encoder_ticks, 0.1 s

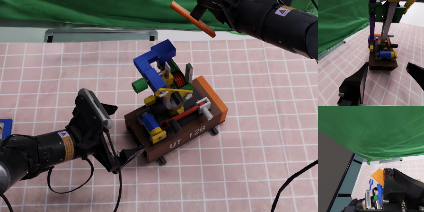R joints 13 102 -101 53 37 -6, 489 -56 356, 66 67 -34, 26 -63 -74, 18. L joints -12 96 -44 78 -37 -50, 366 94 119, 50 -70 -51, -82 -57 -2, 97. Camera -1 14 861, 49 1 -87, 3 -100 0
2199,3212,903,2647,2471,1976,18,1914,3138,1542,2939,1626,1476,97

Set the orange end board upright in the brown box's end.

2172,3241,914,2669,2494,1997,0,1915,3157,1526,2963,1599,1463,97
